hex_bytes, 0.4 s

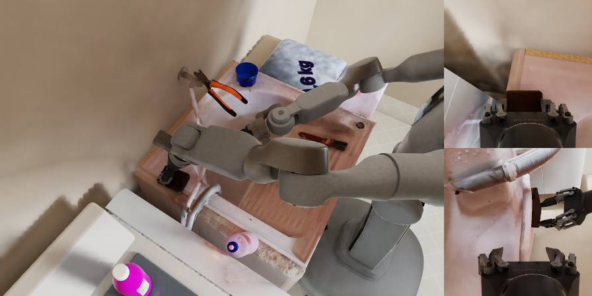R -66 971 605, -92 34 -22, -33 -94 -8, 78. L -193 973 518, -37 91 16, 39 0 92, 60. Camera 1001, 0 84 54, 100 0 0

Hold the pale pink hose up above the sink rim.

7FC8017FE800800800F547FA7FD801800800800CE7
